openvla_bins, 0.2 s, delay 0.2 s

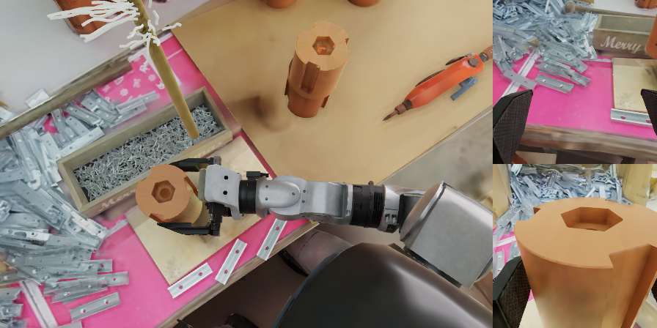R -114 48 641, -99 -1 12, 4 -96 28, 78. L -117 246 587, -67 -57 48, 71 -67 21, 82. Camera 756, 0 -27 -96

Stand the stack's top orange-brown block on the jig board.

123 135 135 129 128 125 191 128 128 128 128 128 128 255
